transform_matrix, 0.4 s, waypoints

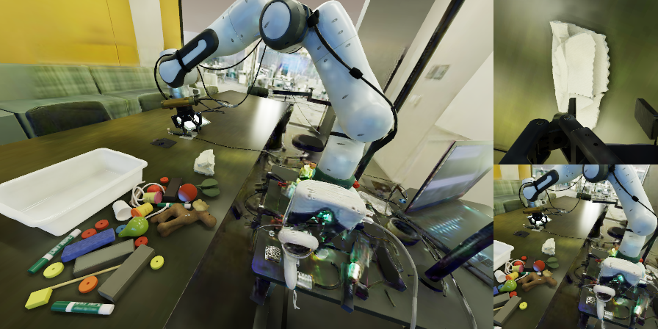R 644 -135 195, -24 -6 -97, 90 35 -25, 61. Camera 201 565 531, 16 -84 -52, -95 -27 15
matrix: -0.350 0.904 -0.244 0.644 0.936 0.346 -0.061 -0.135 0.029 -0.250 -0.968 0.195; gripper: 0.061

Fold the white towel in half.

matrix: -0.356 0.909 -0.216 0.637 0.934 0.352 -0.059 -0.133 0.023 -0.223 -0.975 0.196; gripper: 0.086
